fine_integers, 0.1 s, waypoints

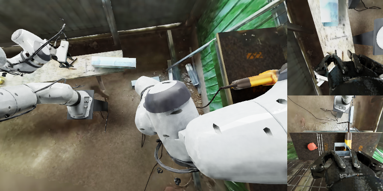R -49 -701 596, -4 0 -100, 99 13 -4, 51. L 275 336 82, -2 -20 -98, -100 7 0, 47. Camera -90 -208 936, 13 -1 -99, -1 -100 1
-4944,-70144,59626,-20517,-23398,486,5094,27541,33593,8234,20334,-21860,1997,4713

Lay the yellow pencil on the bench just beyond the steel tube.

-6792,-72290,59577,-20510,-23453,340,1142,26461,35907,8236,20284,-21803,2135,3734
